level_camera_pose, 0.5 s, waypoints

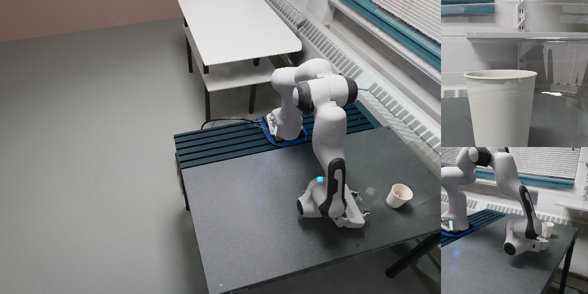R 608 1094 640, 99 11 13, 13 0 -99, 78. Camera 1151, 0 75 66, 100 0 0
R652773410599511513513500401078

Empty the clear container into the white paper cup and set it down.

R631766407599511513513500401078
